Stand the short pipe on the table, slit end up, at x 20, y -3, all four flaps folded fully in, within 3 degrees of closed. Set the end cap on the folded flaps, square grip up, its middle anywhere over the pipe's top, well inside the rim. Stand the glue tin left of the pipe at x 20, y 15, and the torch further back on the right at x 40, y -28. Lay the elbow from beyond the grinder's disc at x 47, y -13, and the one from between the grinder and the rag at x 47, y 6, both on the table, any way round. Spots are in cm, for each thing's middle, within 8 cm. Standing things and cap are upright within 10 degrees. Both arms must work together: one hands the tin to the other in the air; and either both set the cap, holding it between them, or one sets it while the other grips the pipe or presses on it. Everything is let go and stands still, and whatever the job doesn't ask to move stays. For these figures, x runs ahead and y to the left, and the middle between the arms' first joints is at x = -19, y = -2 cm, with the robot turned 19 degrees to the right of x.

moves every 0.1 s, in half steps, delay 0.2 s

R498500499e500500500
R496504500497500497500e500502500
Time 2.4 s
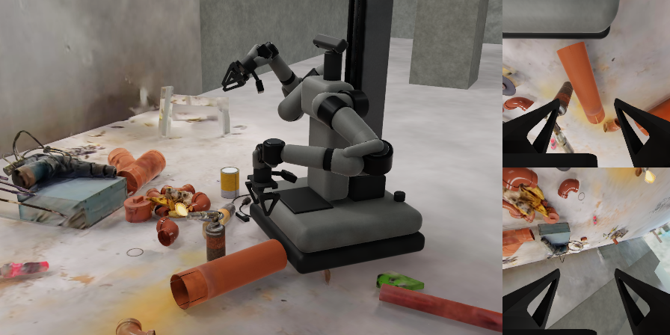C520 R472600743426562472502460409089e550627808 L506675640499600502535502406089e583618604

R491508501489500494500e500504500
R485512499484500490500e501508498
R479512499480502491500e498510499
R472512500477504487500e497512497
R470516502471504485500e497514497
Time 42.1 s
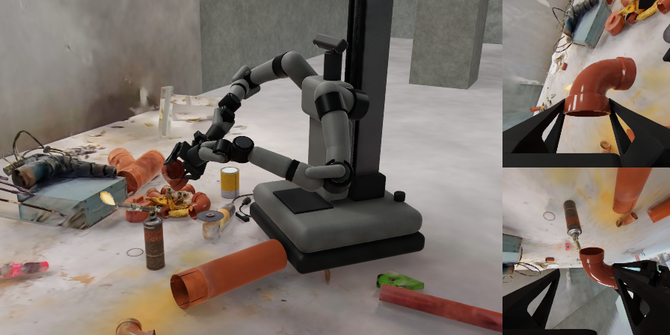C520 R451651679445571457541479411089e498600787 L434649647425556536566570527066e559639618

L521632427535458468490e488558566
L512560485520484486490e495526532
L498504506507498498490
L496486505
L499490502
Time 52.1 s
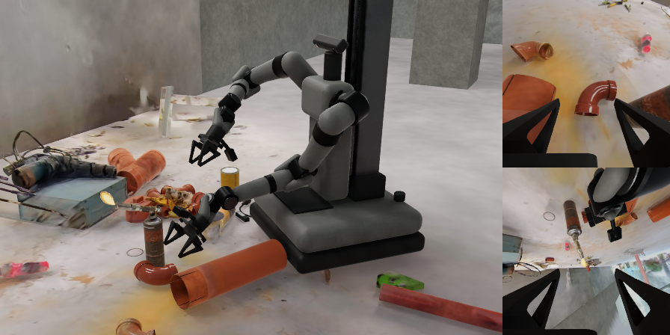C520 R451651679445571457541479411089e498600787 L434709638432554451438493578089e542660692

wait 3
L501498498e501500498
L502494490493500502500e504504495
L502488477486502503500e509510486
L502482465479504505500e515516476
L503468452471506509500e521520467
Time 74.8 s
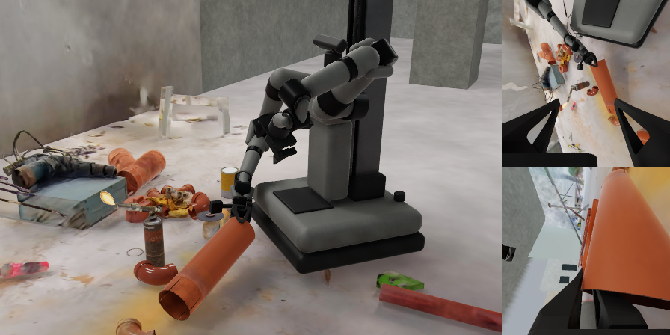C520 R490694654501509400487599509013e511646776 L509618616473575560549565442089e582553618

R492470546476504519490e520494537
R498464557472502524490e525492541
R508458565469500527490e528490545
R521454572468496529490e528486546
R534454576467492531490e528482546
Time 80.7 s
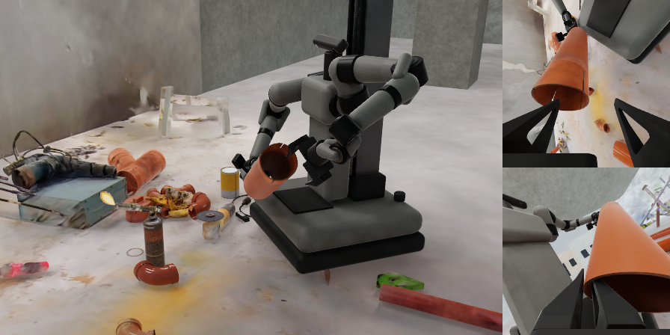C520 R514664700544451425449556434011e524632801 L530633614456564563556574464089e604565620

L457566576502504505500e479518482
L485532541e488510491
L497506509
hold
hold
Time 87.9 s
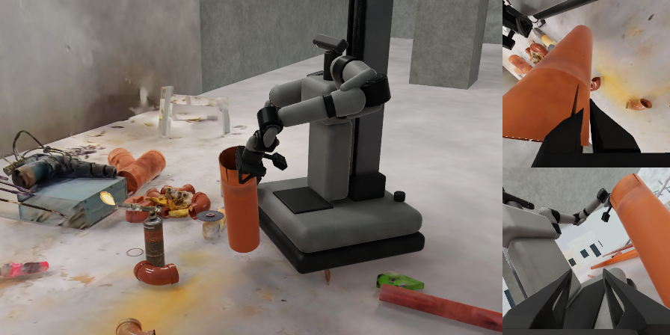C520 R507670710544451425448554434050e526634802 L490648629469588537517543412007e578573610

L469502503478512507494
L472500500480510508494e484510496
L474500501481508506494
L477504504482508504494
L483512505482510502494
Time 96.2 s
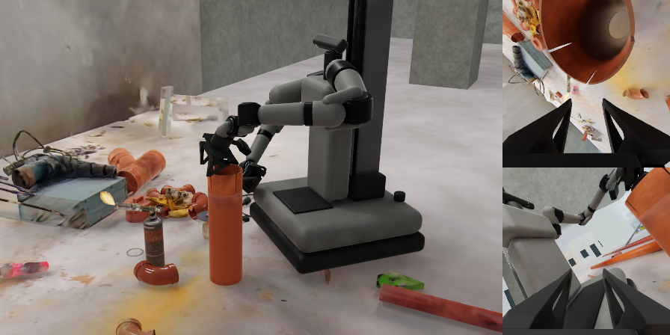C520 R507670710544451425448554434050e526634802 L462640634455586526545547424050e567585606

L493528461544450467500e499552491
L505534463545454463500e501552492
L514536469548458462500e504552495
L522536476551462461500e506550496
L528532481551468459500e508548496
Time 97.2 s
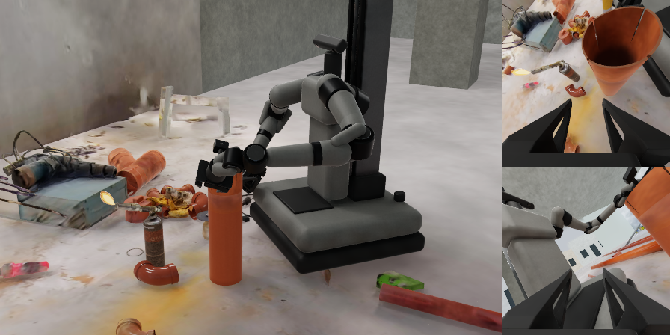C520 R507670710544451425448554434050e526634802 L467650624474569568596526511050e570608603

L527498497535492481500e509526503
L521498495529494485500e508522503
L517498495521498489500e504516501
L511496493514498492500e502510501
L504496495508498496500e500504500
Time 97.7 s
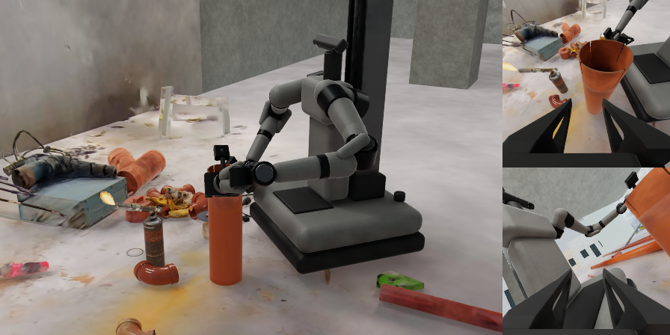C520 R507670710544451425448554434050e526634802 L474650624479549584597504522050e572614604

L501496496
L501496498
L501496496
L501496496
hold
hold
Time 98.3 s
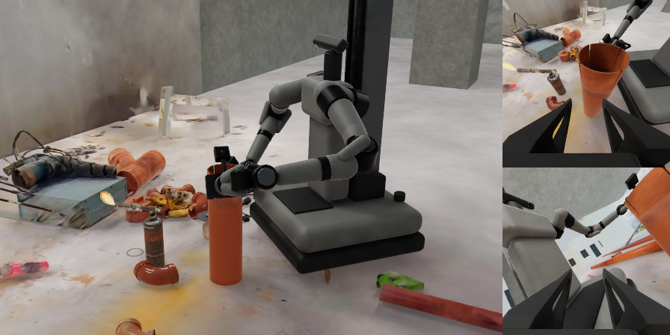C520 R507670710544451425448554434050e526634802 L474650624479546586597501523050e573615604

hold
R496498494502498501500e496500499
R488494481506498507500e487494495
R478490460514498514500e473486492
R465482440523498525500e459474489
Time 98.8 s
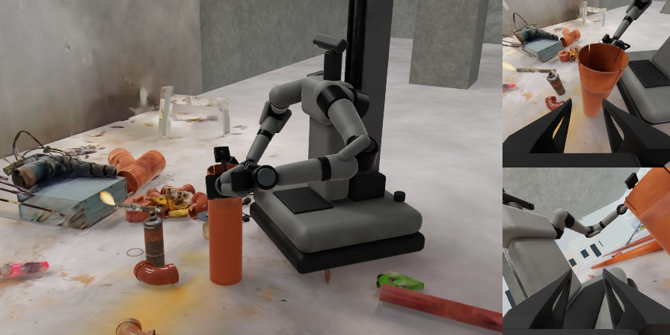C520 R507671709544452425449555434050e525633802 L475650623479545587597501523050e573615604

R456472428525498535500e449464488
R452468423530500541500e444456484
R448466421531502548500e442446483
R443464424533506555500e443438481
R440460427532508559500e447432481
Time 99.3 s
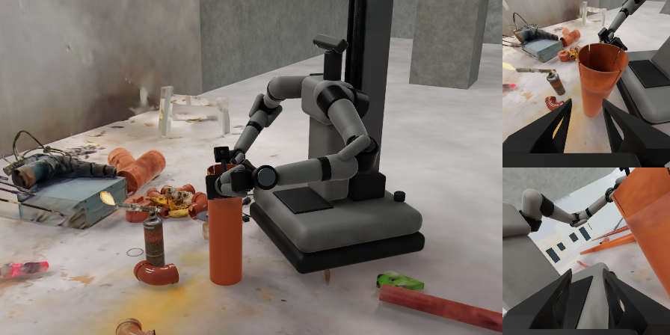C520 R500667694552481417436555447050e515626799 L475650623479545587597500523050e573615604

R439454435530510562500e454428481
R440450444525512565500e462426482
R441446453520514563500e470428483
R446448461515512557500e476434483
R454450468512510549500e484444486
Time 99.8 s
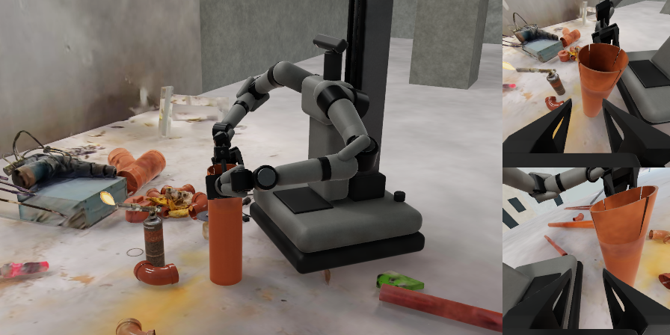C520 R486659679542528414410528466050e505610795 L475650623479545587597500523050e573615604

R466458477507508539500e489458490
R480472486504506525500e496474494
R491488495502502511500e497488497
R496496499
hold
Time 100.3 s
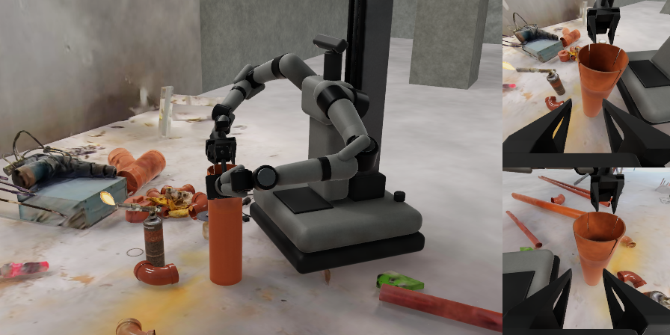C520 R478650673524545414403502474050e501600792 L475650623479545587597500523050e573615604

hold
hold
hold
hold
hold
hold
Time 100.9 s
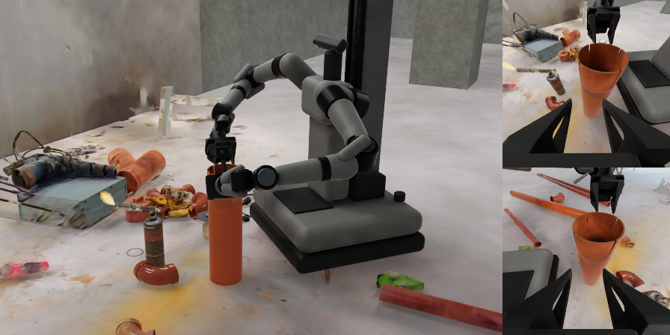C520 R477650673523546414403500474050e501599792 L475650623479545587597500523050e573615604

R499502491500500500460 L499504508500498500460
R502506484500498500460 L500508517498496499460
R504506478498494499464 L502510524500494500464
R502510482501494498485 L503510527500494500485
R504510482501494498500 L506516525
R507508481500494500500 L505516527501494498500
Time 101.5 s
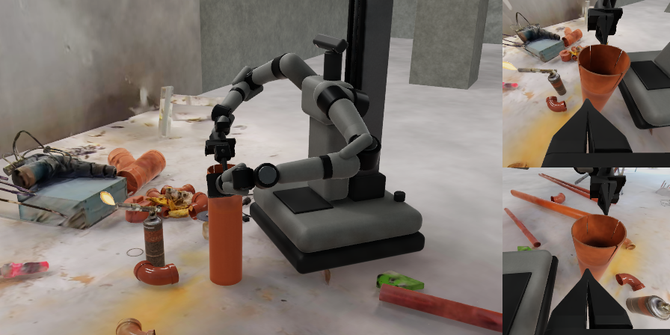C520 R478651670524546414404500472000e500602790 L474650625477546586597501526000e574614603

R507510481501494498500 L503516527502494501500e511484498
R507510481499492497500 L505516527500494500500
R507510481499492497500 L504512525500494500500
R507508481501494498500 L501502526499494502500
R506502479 L501502526
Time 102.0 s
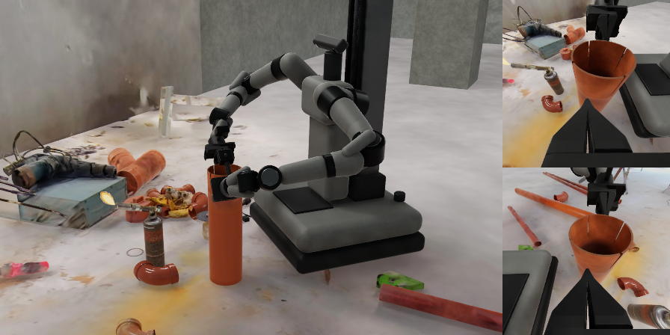C520 R478653665528546416405499468000e497605786 L476654631473546585595499531000e577611603

R502498477 L504504529
R502494477 L502500530
R499494478 L502498529
R499494485 L504498525
R500494483 L504502525
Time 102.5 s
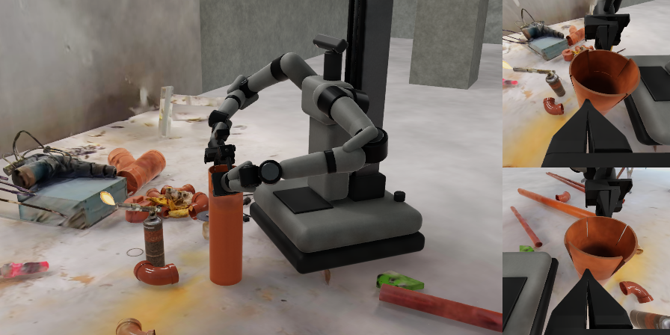C520 R479654660530546417406501466000e495608782 L476653635470547583594501533000e579609603

R498496482 L503504527
R497496480 L503504531
R498500482 L503508527
R497504484 L502510522
R497506486 L502512522
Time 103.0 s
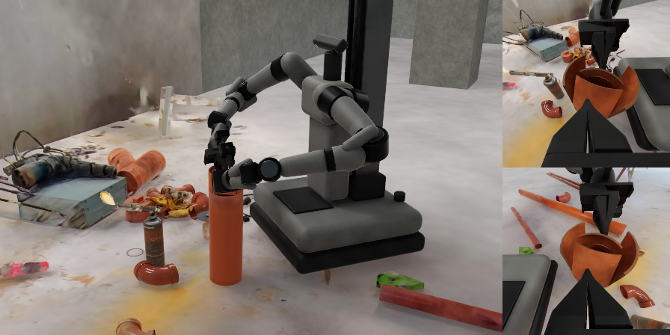C520 R480653656531546417406501466000e493610779 L476652639470546584594501533000e579608602

R498506489 L502512522
R497506490 L503514520
R496506492 L505516521
R496508492 L505518521
R496508494 L505520521
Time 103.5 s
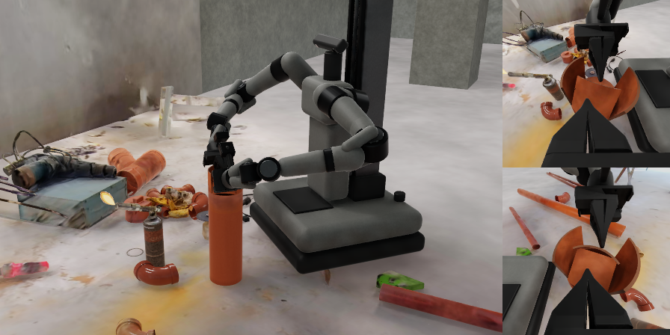C520 R479654653531546417406500465000e492612777 L476653641470546584594501533000e579609603

R497506497 L505518517
R498510499 L506518513
R499514497 L504520512
R499516497 L504524512
R498514499 L504524512
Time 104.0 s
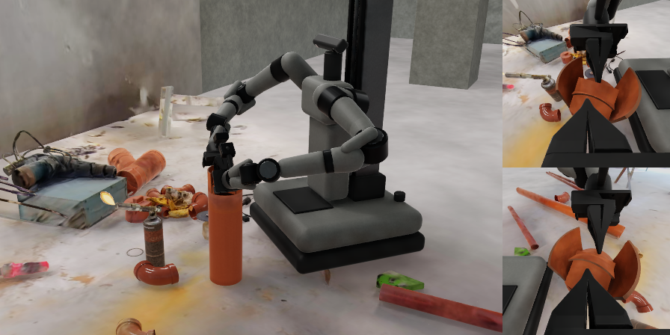C520 R479654652530546417406499465000e492612775 L476654643470546584594501533000e579610603

R500516500 L505524510
R499518502 L505522508
R500522504 L505524508
R500520504 L504524506
R500516504 L504520506
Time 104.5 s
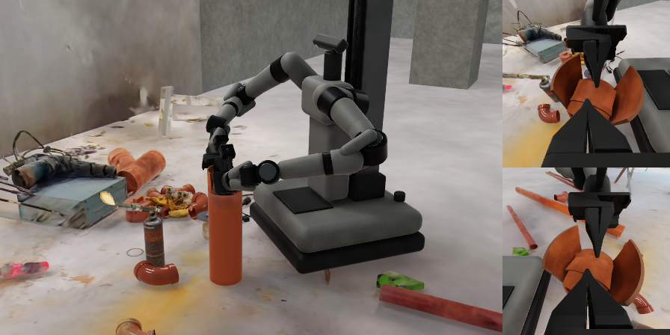C520 R478656651530546416406499465000e492614775 L476655644471545584595501532000e579611603

R500514504 L503518503
R500512504 L503516503
R500512504 L503516503
R502512505 L504516501
R500510504 L504512501
R501508503 L502510501
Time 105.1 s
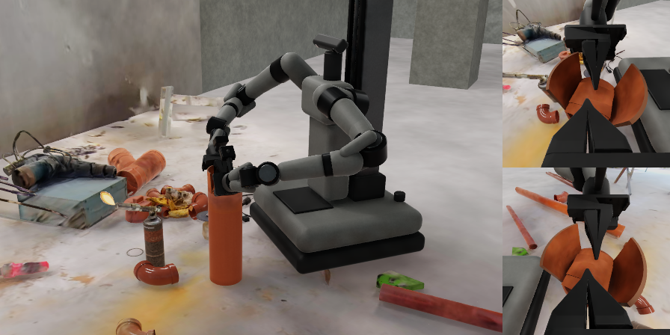C520 R478657651530546416406499466000e492614775 L476657645471545584595501532000e579612603

R501508503 L502510501
R501508503 L503510499
R501508503 L503510499
R501508503 L504510501
R501508503 L504510501
R503508503 L503510499
R503508503 L504510501
R501508503 L504510501
R501508503 L504510501
R503498510 L502500494
R503486516 L502490488
R503478520 L502480484
R496480516 L502478484
R498482518 L498478478
R498480523 L498480471
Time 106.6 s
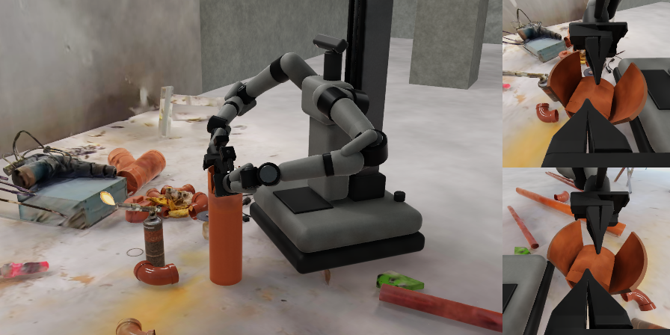C520 R479657654530546417406501466000e493613777 L476657644471545584594500533000e579611603

R498478529 L493478466
R500476528 L495476468
R500478517 L493476478
R496480516496496500500 L499476480500500504500
R495480519496494500500 L502474477500498506500
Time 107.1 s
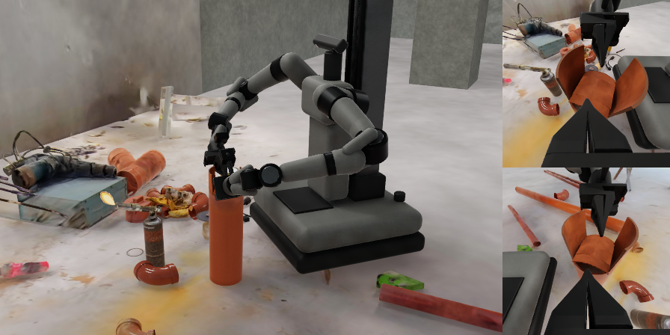C520 R479656660529548417406501467000e495609782 L477657637471547583594498534000e579610603

R492482527497492501500 L503476469500496504500
R490482526497494501500 L504482472
R481484516497490501500 L513484483500492504500
R473486509497486501500 L521482491500488504500
R466486505497484501500 L525484496499486504500
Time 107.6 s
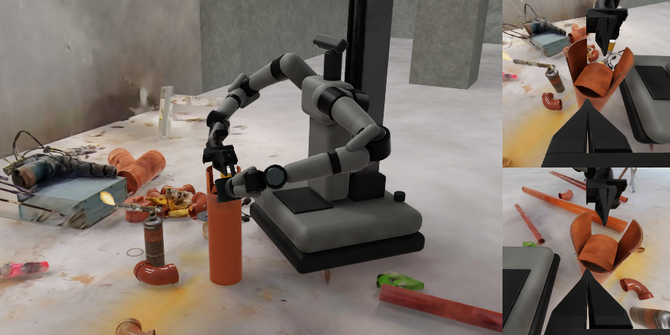C520 R478655666534547418407502463000e496607785 L478656631467547582593498538000e581607602

R482482498495486502500 L520486499499490502500
R480482491495486502500 L521488508501490503500
R478484485497482503500 L520486514501486503500
R473482481497482503500 L524486517501486503500
R482478480495486502500 L517484513499490504500
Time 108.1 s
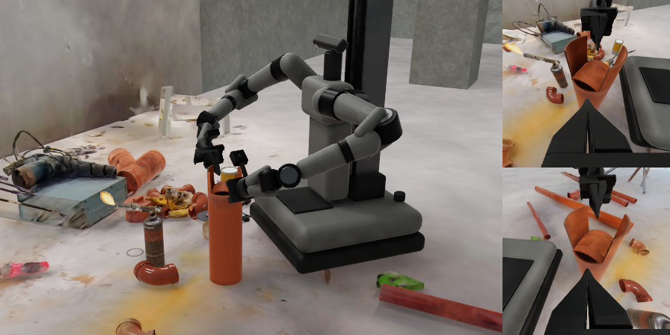C520 R472656668543546422412503453000e494609782 L484655629457547577587499549000e586595602

R480476478495486502500 L513484516500488504500
R480480480497482503500 L516482521501486503500
R477478476497482503500 L517482523501486503500
R483476477495486502500 L509480516500490504500
R484478475495486502500 L506478519500490504500
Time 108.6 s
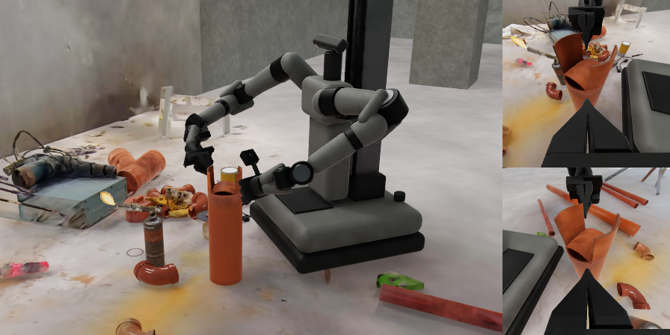C520 R466656665552546428418503443000e491613774 L490656633448547571581499559000e589583605

R484480473497482503500 L506480524500486504500
R481478470496482505500 L510478531500486504500
R487474472494484504500 L507480522500490504500
R489476472495484502500 L502480522500488504500
R490480471497484503500 L501482526498486506500
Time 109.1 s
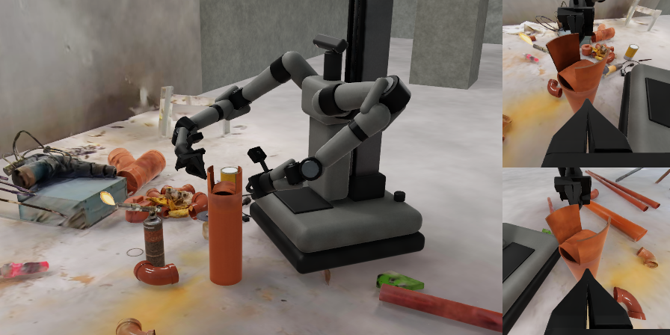C520 R462656660560546435425503434000e487616764 L494656637440547565573498568000e590575608

R489478466497482503500 L504480536500486504500
R492476469495484502500 L502480524500490504500e516492510
R498478470495486502500 L495484526499490504500e517502506
R504482467497484503500e493484449 L481482529498488506500
R504482465497482503500e492478440 L479478535500488506500
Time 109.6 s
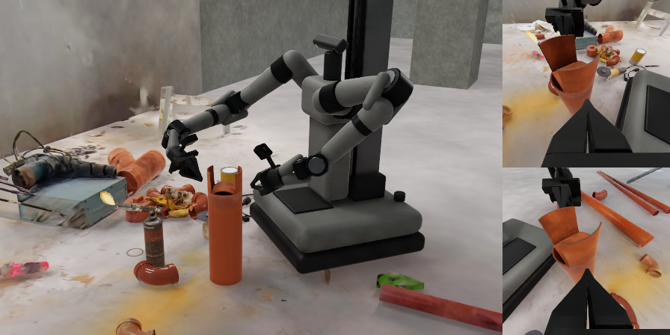C520 R459656655567546442433503425000e485617752 L498656643433547557564498577000e592572610

R504478472497486503500 L489484530502492505500
R515480476495490502500 L482488519500494504500
R521484482495490502500 L472490517501494503500
R523482489497494503500 L469486521
R526480493497496503500e497478509 L467480515e501526496
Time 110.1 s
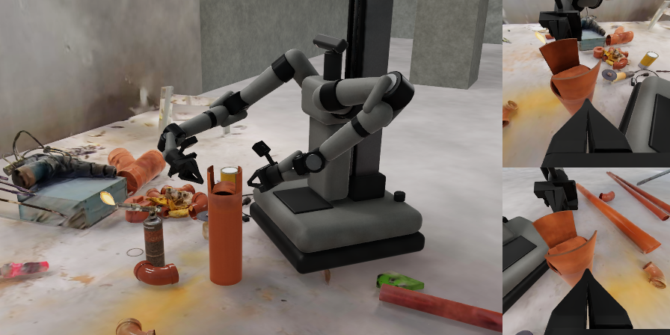C520 R461656649572545447440502420000e484615743 L495656647427547550556500583000e593574609

R524478494e497474514 L467478509e501520498
R513476500 L463472503498502506500
R509478499 L469468503499504508500
R515482495 L473476503500502506500
R519482494 L473482503
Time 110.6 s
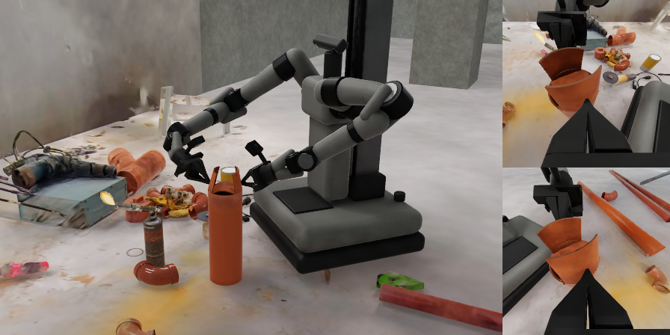C520 R466655649572546449441501419000e484613746 L490655649427547549555499583000e592580608

R522484493 L471482504
R521488495 L475486504
R521490495e500484500 L476490502
R519492494e498484499 L478492501
R512490496 L481490499e488500504
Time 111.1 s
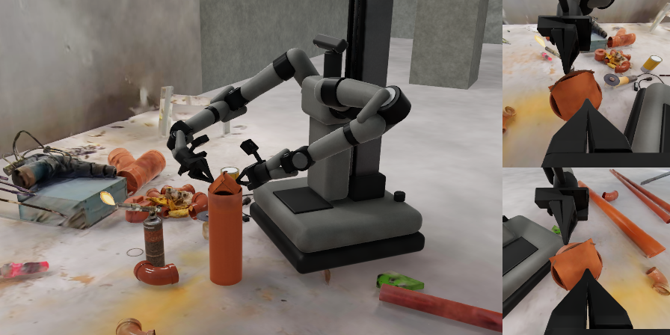C520 R469655648572547449442501419000e484612748 L486655650427546550556500583000e591583607

R506490496 L484494498e490498505
R508492496 L480488497
R508496496 L481492499
R510498497 L485494501
R507496498 L489494500
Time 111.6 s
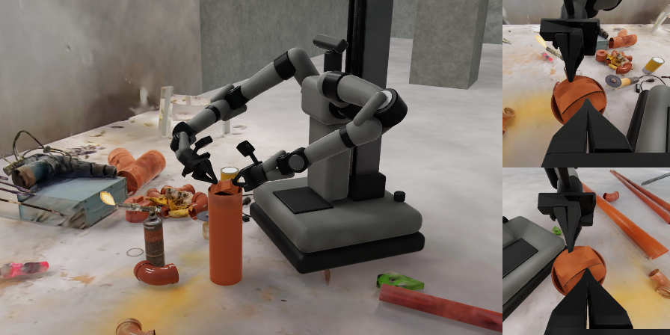C520 R472655648572547449442501419000e484610748 L483656649426546550555499583000e588585606

R505498498 L490494498
R505500498 L490498498
R507502498 L490500498
R507502498 L490500498
R503502497 L492504497
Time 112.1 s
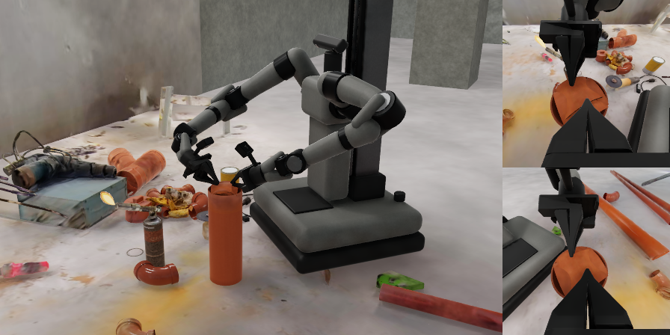C520 R473656648572546449442501419000e484611748 L482657650426545550556500583000e587586606

R503506499e500494494 L495508496e490498503
R504508500e501494492 L496508494e490496503
R504508500 L498508495
R506508500 L500510494
R509508499 L502510494
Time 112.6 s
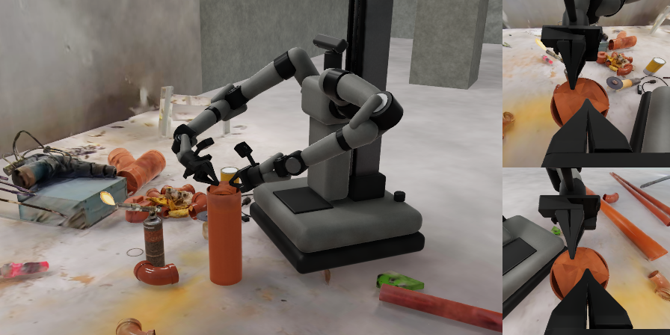C520 R473657648572546448442499419000e484610748 L480657650425544550556501583000e586586606

R509508499 L502510494
R509508499 L502510494
R509508499 L502510494
R509508499 L502510494
R509508499 L502510494
R509508499 L502510494
R509508499 L502510494
R509508499 L502510494
R509508499 L502510494
R509508499 L502510494
R509508499 L502510494
R504498501 L505498491
R500486506 L510488489
R495476509 L513478488
R491476507 L507478492
R488470508 L503468497
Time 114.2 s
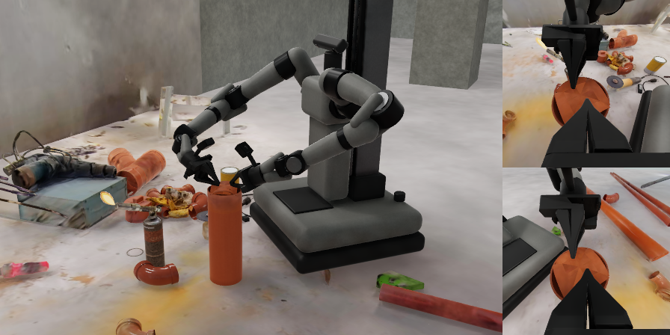C520 R473657648573546448442500418000e484610748 L482657649426545549556501583000e587585607

R489460507 L504460506
R485454507 L506454500
R489460502 L504466501
R489460502 L504468500
R487460506 L508464501
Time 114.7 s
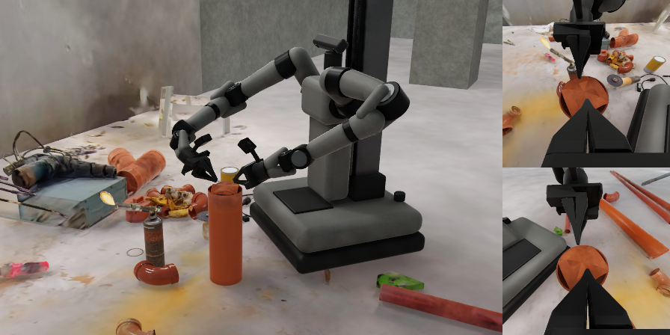C520 R471654650572546449442501419000e484608749 L484652646426546548555501584000e591580608

R481454510 L511458498
R482456508 L510460497
R488468504e499476497 L503470503
R496478500e500482496 L497476508
R499482497 L495480513
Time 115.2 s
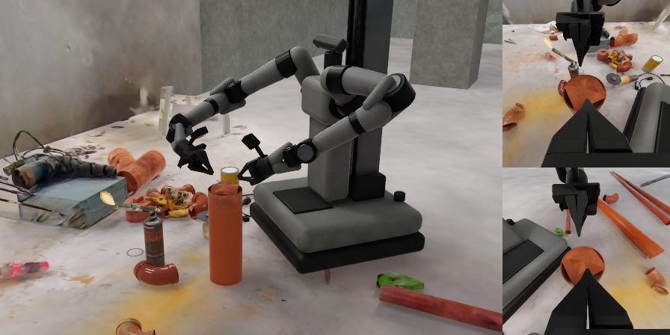C520 R468648652573546449442501419000e484605750 L488649643426548548555501584000e594575611

R500480496 L494480511
R500480496 L494480511
R500480496 L494480511
R501486496 L495484507
R503492499 L497492503
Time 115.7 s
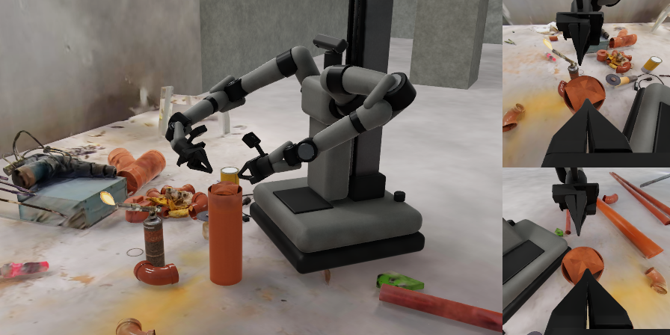C520 R468648652573546449442501419000e484604750 L488648644426547548555501584000e595575611

R500494500 L497496501
R500496500
hold
R497486501500500500540 L502486501500502500540
R495474502500498500540 L505476498500502500540
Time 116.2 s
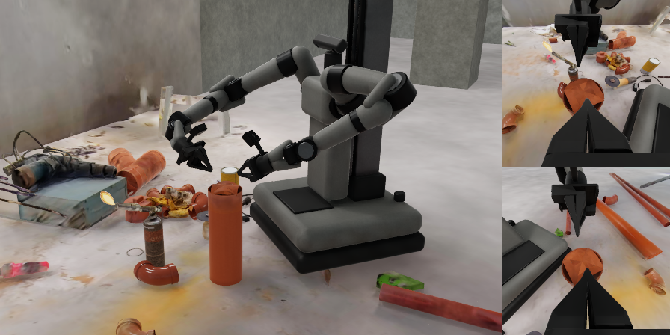C520 R468647652573546449442501418000e484603750 L487647645426546549555500583000e595574611

R495478502500500500540 L502480494499500502540
R492482504502502501540 L503482492498498499540
R492482505503502499540 L504478495500498500540
R491474507503502499534 L507468494498500499534
R492470505500500500517 L505472491498500499517
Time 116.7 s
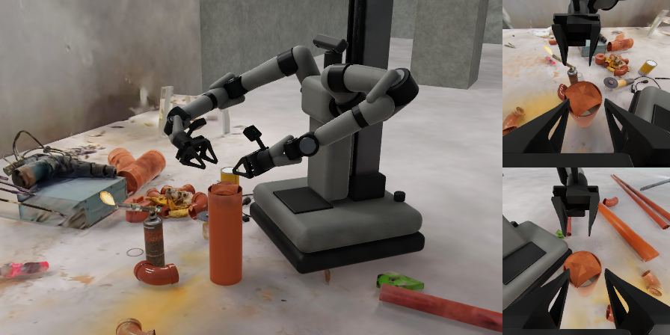C520 R467642652573545449443500418065e484601750 L488642645426545550556500583065e597572613

R493482506500500500506 L503482492498500499506
R497496503 L501496496
R499504504 L501502498
R499504504 L501502498
R499504504
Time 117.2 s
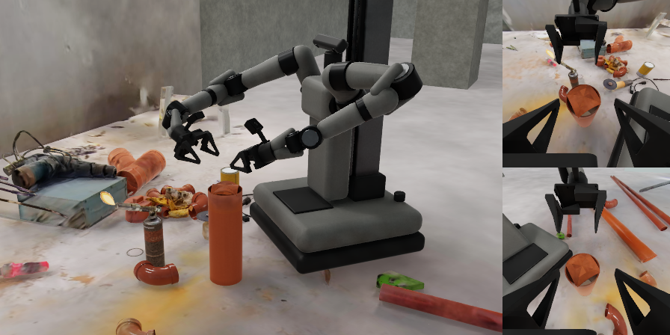C520 R466637653573545449443500418089e484599750 L489637644426545550556500583089e599569615

R499504502
R499504502
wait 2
R497504501502502501500e500498500
R493510502502502505500e499498502
R488522504503504510500e501500503
R480536508505506517500e500502504
R470548512506506524500e500502506
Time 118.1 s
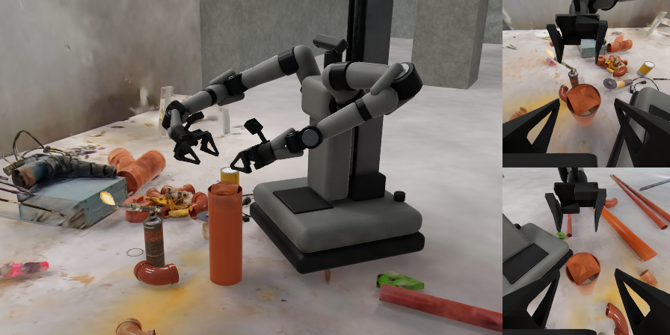C520 R466638653573546449442500418089e484599751 L489637644426546550556500583089e600568615

R465554515507506528500e500502506
R461562518508506531500e502502507
R454570526509506533500e501504509
R448570530508506537500e503504510
R448574536509504540500e502504511
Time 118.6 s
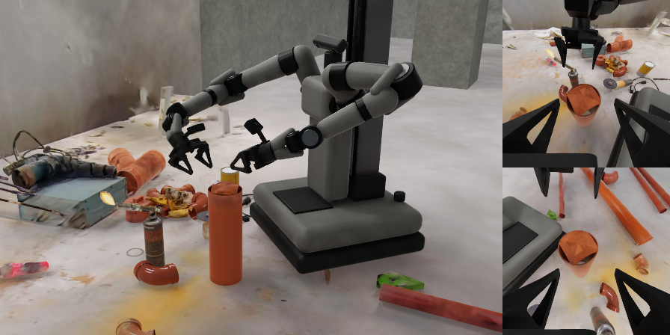C520 R458649657559564450440493420089e484599752 L489637644426546550556500583089e600568615

R445578544511502540500e502506511
R444576548510498542500e502506511
R444574554509494544500e504506512
R447572557509490544500e503506514
R449568562510488542500e503506514
